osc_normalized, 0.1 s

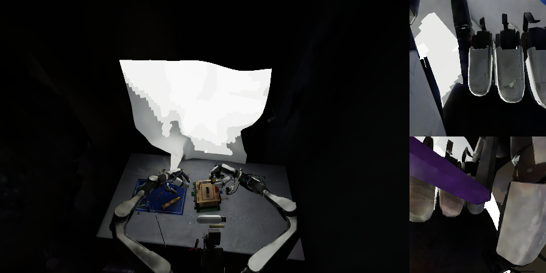R 429 -44 250, -51 73 45, -84 -54 -7, 23, tips 43 97 69, 47 47 75, 26 76 6, 41 75 -7, 54 72 -21. L 480 107 114, -16 -99 6, 84 -17 -52, 36, tips 45 -102 69, 44 -40 71, 25 -71 7, 30 -78 -18, 50 -69 -22. Camera -42 23 1209, 64 -3 -77, -3 -100 1

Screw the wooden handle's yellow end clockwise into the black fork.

[0.000, 0.000, 0.000, 0.000, 0.000, 0.000, 1.00, 0.000, 0.000, 0.000, 0.000, 0.000, 0.000, 0.000, 0.000, 0.000, 0.000, 0.000, 0.000, 0.000, 0.000, 0.000, 0.002, 0.035, -0.025, 0.035, -0.016, 0.026, 0.10, 0.000, 0.000, 0.000, 0.000, 0.000, 0.000, 0.000, 0.000, 0.000, 0.000, 0.000, 0.000, 0.000, 0.000, 0.000]
